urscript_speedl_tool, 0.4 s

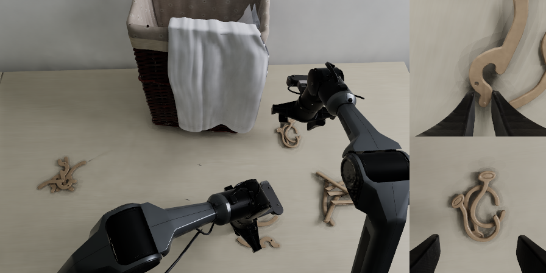R 266 769 461, -1 100 7, 100 1 -10, 70. L 98 829 193, 1 100 1, 38 1 -92, 15. Camera 855, 1 88 48, 100 -1 0

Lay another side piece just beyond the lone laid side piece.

speedl(in_tool([0.000, 0.000, 0.000, 0.00, 0.00, 0.00]), a=5) # right
rq_move(76) # right
speedl(in_tool([0.000, 0.000, -0.001, 0.00, -0.03, 0.00]), a=5) # left
rq_move(178) # left
